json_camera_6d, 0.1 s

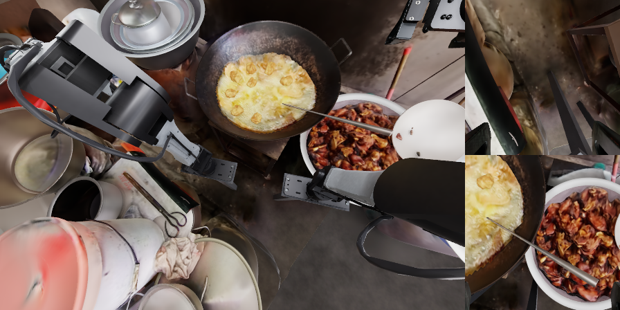R 352 -214 276, 25 -19 95, 95 22 -20, 98. L -346 -123 521, 9 16 98, 82 -57 1, 72. Camera 798, -12 -29 -95
{"right": {"position": [0.352, -0.214, 0.276], "rotation": [0.173, -0.955, -0.239, 0.953, 0.224, -0.205], "gripper": 0.098}, "left": {"position": [-0.346, -0.123, 0.521], "rotation": [-0.560, -0.807, 0.184, 0.823, -0.568, 0.013], "gripper": 0.072}}

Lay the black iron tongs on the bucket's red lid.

{"right": {"position": [0.352, -0.214, 0.276], "rotation": [0.173, -0.955, -0.240, 0.953, 0.224, -0.205], "gripper": 0.098}, "left": {"position": [-0.360, -0.095, 0.536], "rotation": [-0.610, -0.764, 0.211, 0.788, -0.614, 0.055], "gripper": 0.063}}
